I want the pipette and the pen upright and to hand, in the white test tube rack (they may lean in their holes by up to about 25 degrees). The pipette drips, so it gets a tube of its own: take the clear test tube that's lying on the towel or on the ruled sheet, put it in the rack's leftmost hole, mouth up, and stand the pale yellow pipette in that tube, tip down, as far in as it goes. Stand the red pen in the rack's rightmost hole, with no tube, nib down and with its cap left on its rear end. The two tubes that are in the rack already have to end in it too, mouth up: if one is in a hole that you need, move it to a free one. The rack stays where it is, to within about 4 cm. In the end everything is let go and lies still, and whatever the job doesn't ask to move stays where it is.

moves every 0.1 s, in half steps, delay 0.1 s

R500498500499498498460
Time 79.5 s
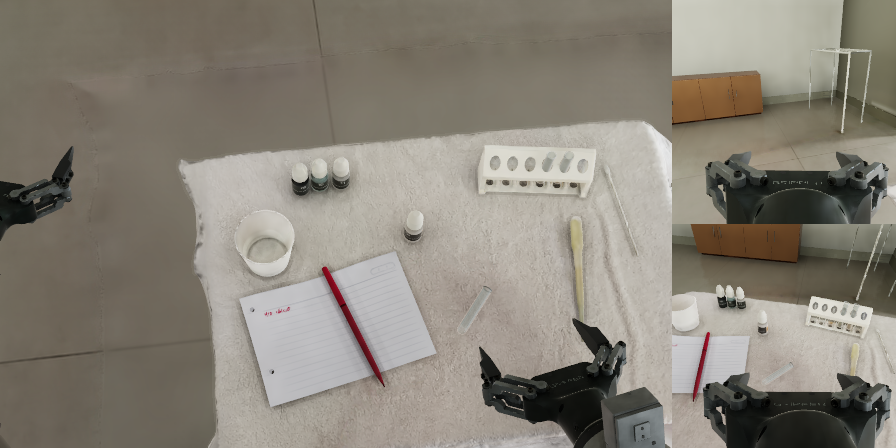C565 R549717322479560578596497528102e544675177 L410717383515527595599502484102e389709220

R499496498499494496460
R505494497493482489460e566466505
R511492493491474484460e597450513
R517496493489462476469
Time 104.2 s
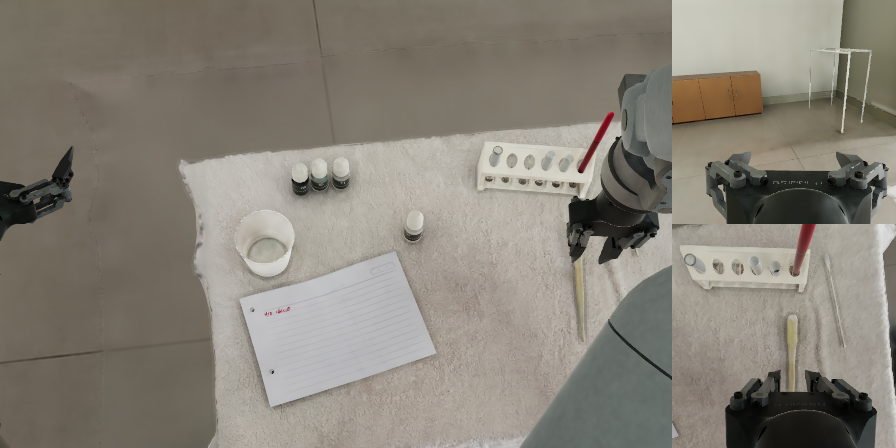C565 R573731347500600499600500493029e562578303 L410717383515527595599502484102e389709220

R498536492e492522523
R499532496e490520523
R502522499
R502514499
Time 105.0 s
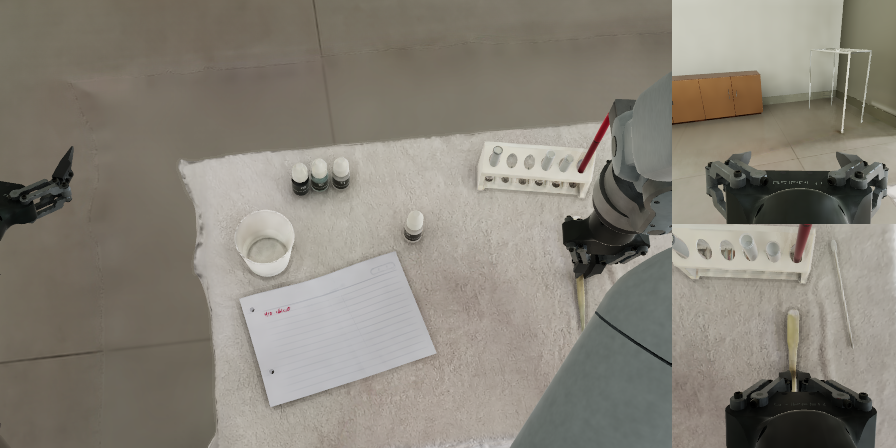C565 R573739346500600499600500494007e561583308 L410717383515527595599502484102e389709220

R499500502501500502493
R498500501501500502493
Re493500504
Re493500504
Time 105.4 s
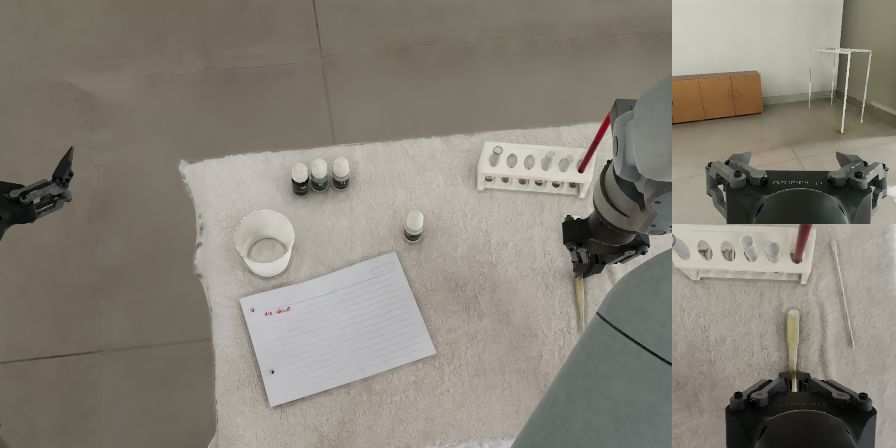C565 R573739346500600499600500494007e562583308 L410717383515527595599502484102e389709220

hold
hold
hold
R501494498
R499488498
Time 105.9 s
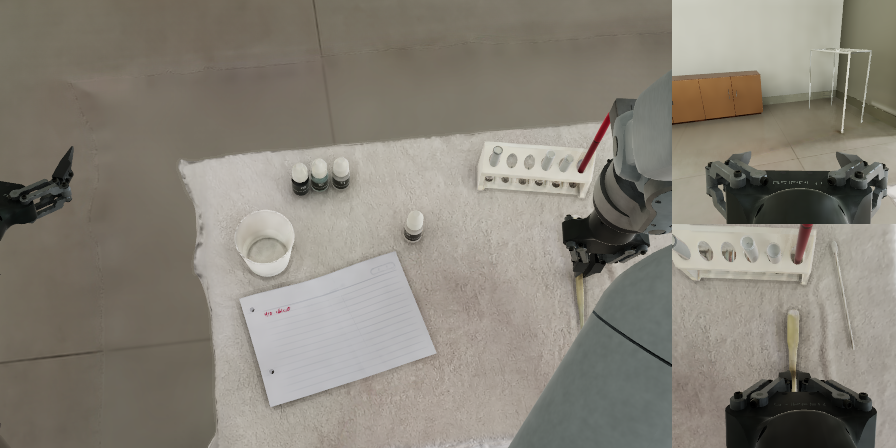C565 R573739346500600499600500494007e561582307 L410717383515527595599502484102e389709220

R499468488510502506493
R498450478518502512493
R496436468529506523493
R488430472537506531493
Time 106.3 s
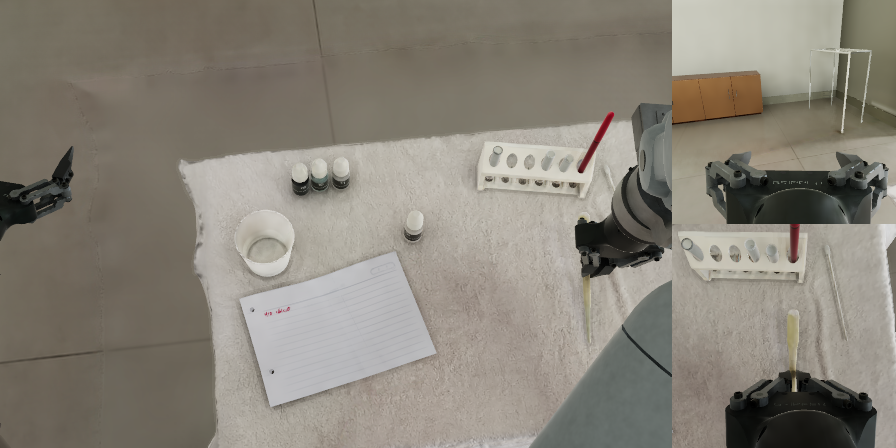C565 R573732344493599509600507494007e566577298 L410717383515527595599502484102e389709220

R485434477542504534493
R480438489547502537493
R481444497549498536493e581526377
R483450507551492534493e575546395
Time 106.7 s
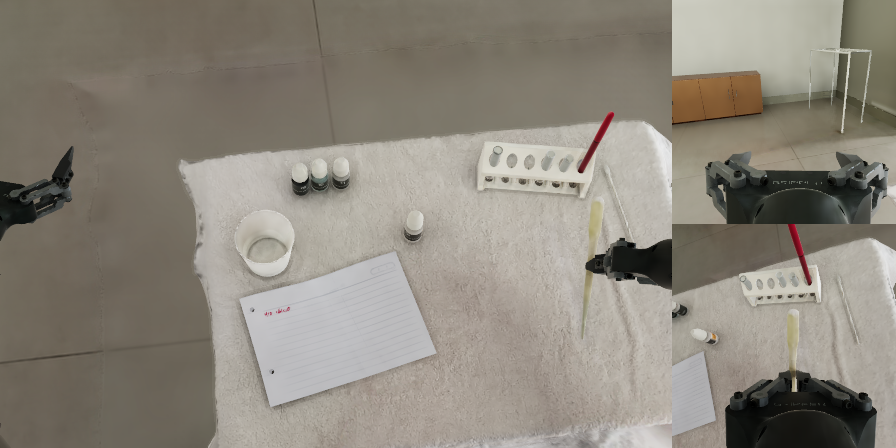C565 R570718341470586540594533501007e581573273 L410717383515527595599502484102e389709220

R477452523552488532493
R481454530552484525493
R479458539555482518493
R479462545557482512493
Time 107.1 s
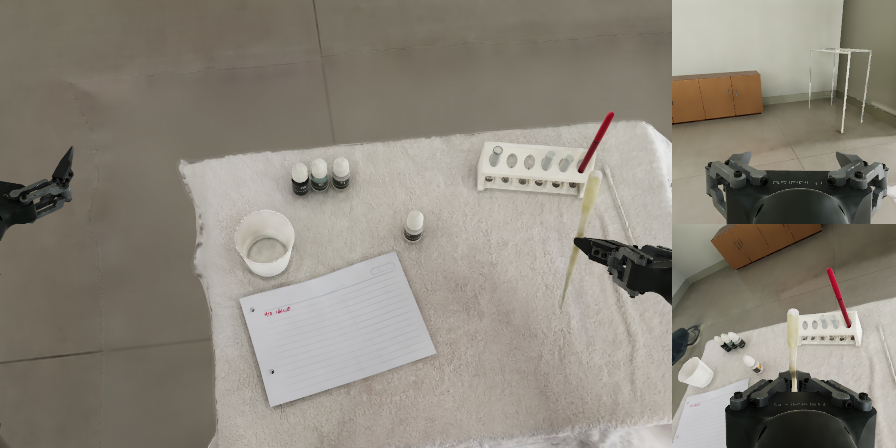C565 R564708346448557563584547527007e595586258 L410717383515527595599502484102e389709220

R474464557557482503493
R471462568558484499493
R468464579555490496493
R467472586552496492493e528652449
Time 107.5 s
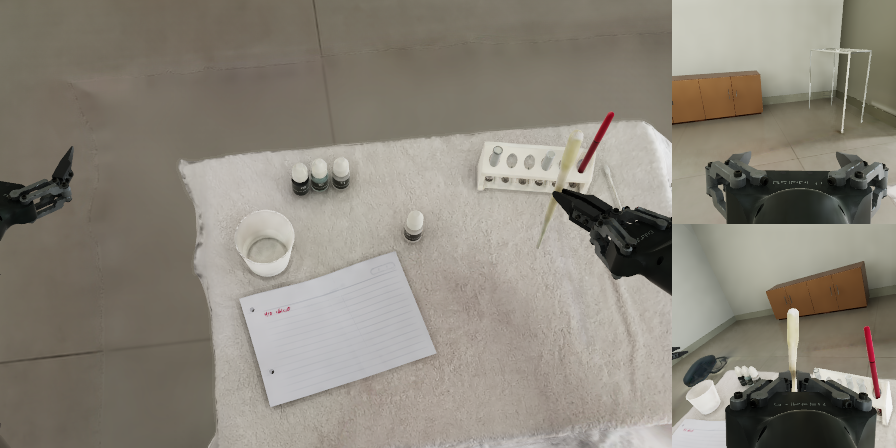C565 R557701357437528573578530555007e603608251 L410717383515527595599502484102e389709220

R466474588545498492493e514670444
R471474591538502496493
R474476582530504496493
R479488570524504496493e473638491
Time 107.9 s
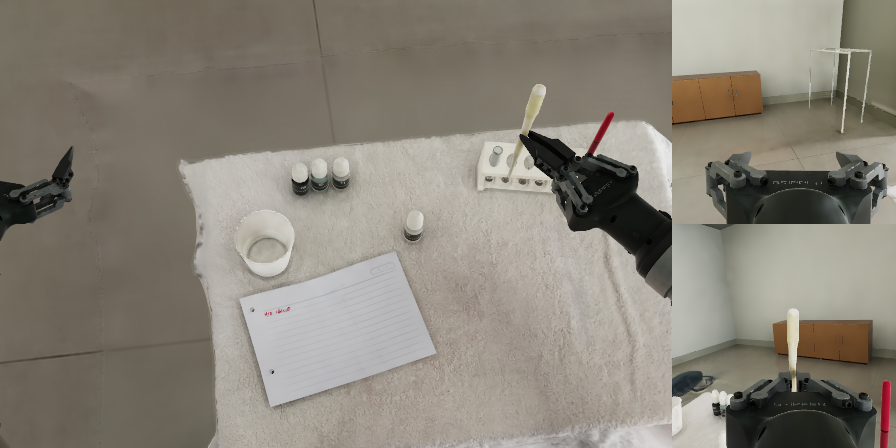C565 R550698373437510577578507563007e606639243 L410717383515527595599502484102e389709220

R489494544514502498493e475598492
R502496522509504502493
R502502508
R501498504
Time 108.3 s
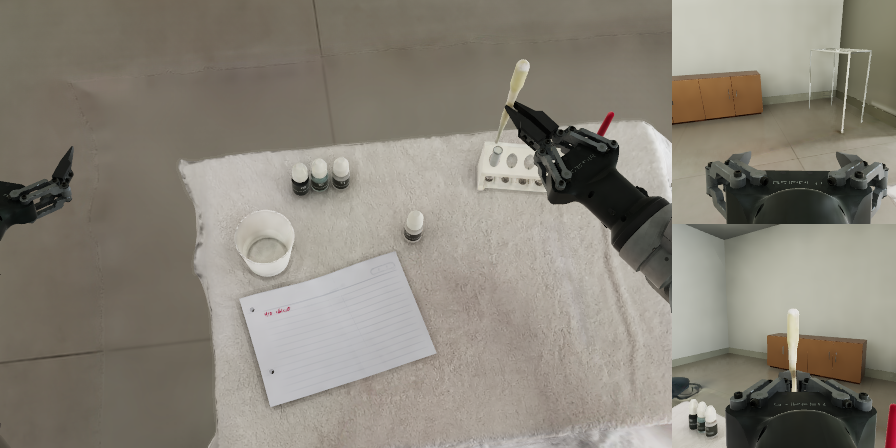C565 R547698380438504579579500562007e602656242 L410717383515527595599502484102e389709220

R502496501
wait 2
R500502500498500499493
R498506501495500497493
R500526500493500496493
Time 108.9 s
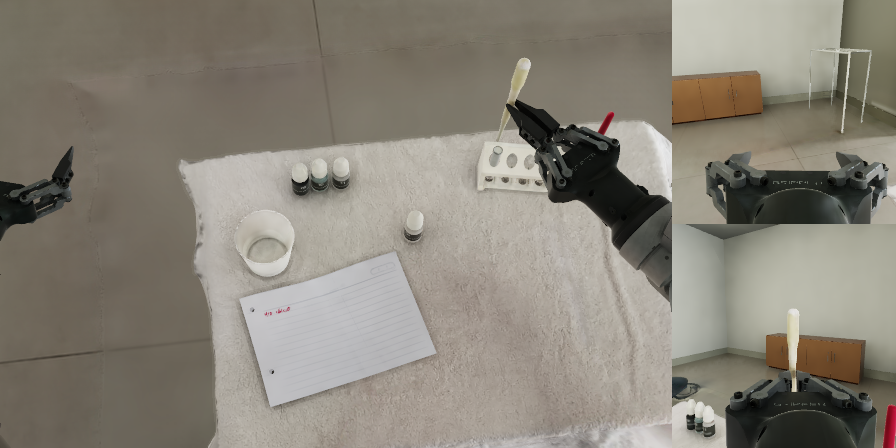C565 R548698381439505579579500561007e602656242 L410717383515527595599502484102e389709220

R502544499492498494493
R502534501492500494493
R503514503495500495493
R498502501
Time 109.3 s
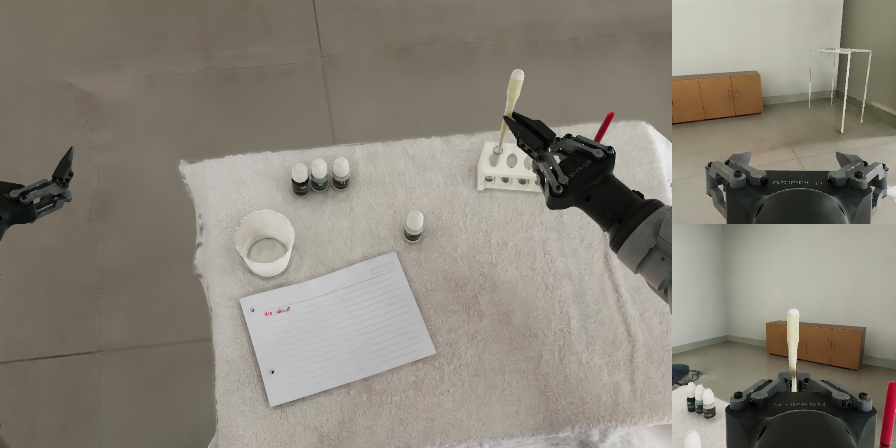C565 R548704381439511578579500562007e602657242 L410717383515527595599502484102e389709220

hold
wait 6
R499502498
R499502496
R499506496
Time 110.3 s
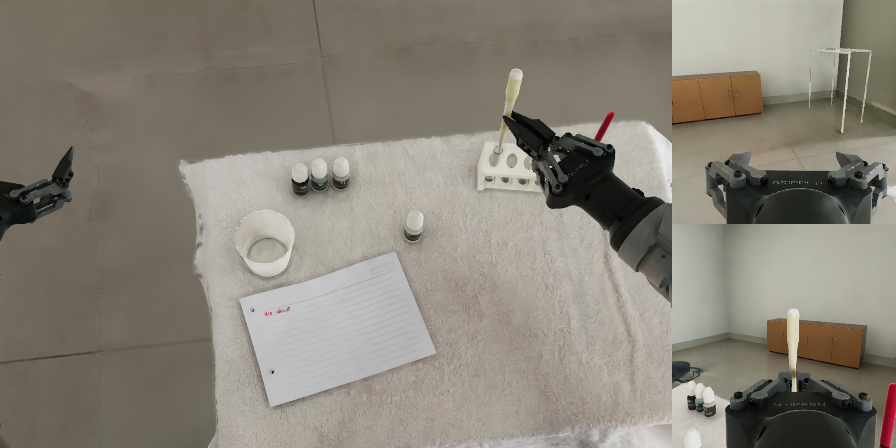C565 R548704381438512578578500562007e602656243 L410717383515527595599502484102e389709220

R498506499
R498506501
hold
R502502501
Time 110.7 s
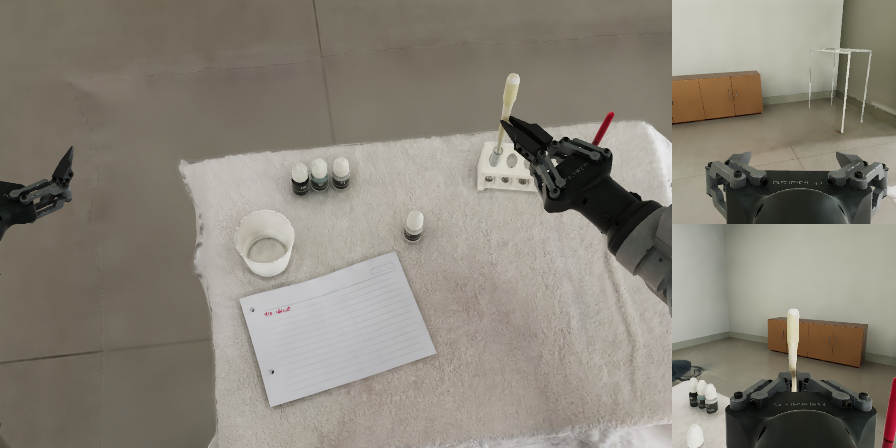C565 R548706381438512578578500562007e602657242 L410717383515527595599502484102e389709220

R500502500
R500502500
R500502500
R500502500
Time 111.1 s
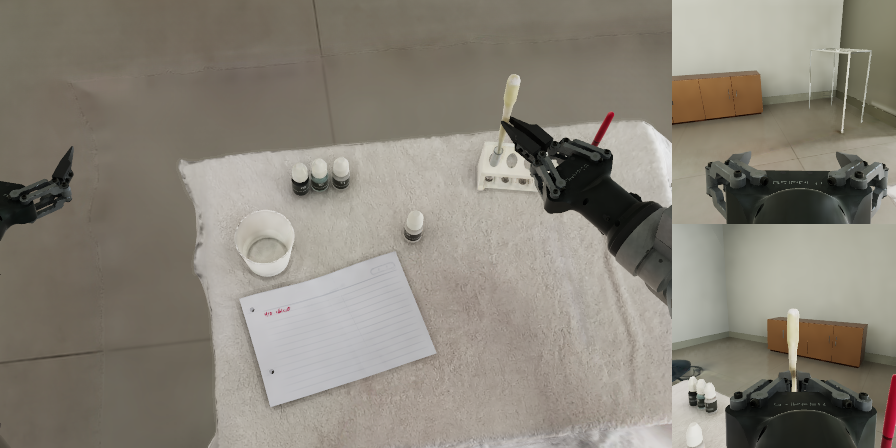C565 R548706381438512578578500562007e601657242 L410717383515527595599502484102e389709220

R498502501
R498506501
R501508502
R501510502
